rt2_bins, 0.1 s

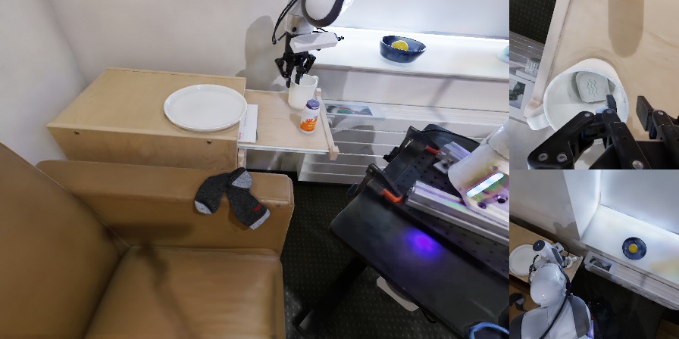R 589 -34 17, -3 -6 -100, 43 90 -6, 30. Camera 107 628 417, 48 -50 -72, -68 -73 5

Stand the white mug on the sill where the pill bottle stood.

0 128 128 126 128 128 128 168
